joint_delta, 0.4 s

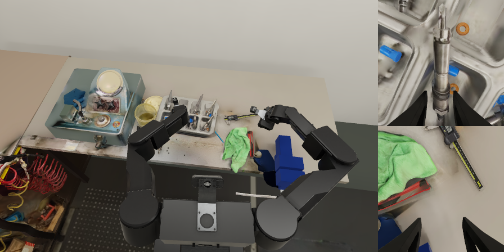R joints -80 51 91 -75 -60 37 51, 542 -306 148, 33 15 -93, 88 -39 25, 49. L joints 64 -12 -78 53 81 57 -55, 613 138 34, 28 8 -96, 30 -95 0, 30. Camera -126 38 1175, 52 3 -85, 4 -100 -1

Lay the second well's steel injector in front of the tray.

R500500500500500500500501 L502511503463501475504501
